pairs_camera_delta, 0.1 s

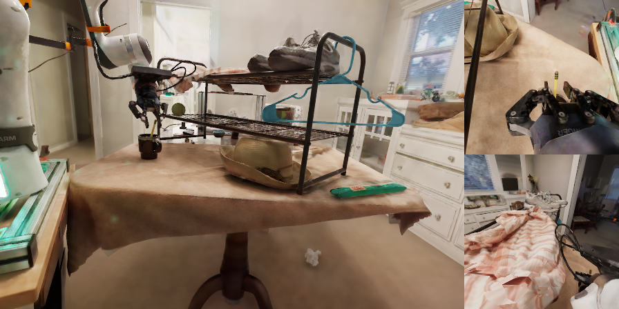R -276 -106 842, 31 88 -35, -83 8 -55, 40. Camera 247, 6 -97 -23

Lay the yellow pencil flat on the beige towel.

position x=+0 y=+11 z=-1 rotation rx=-1.0 ry=+0.0 rz=-0.3 grip=-1
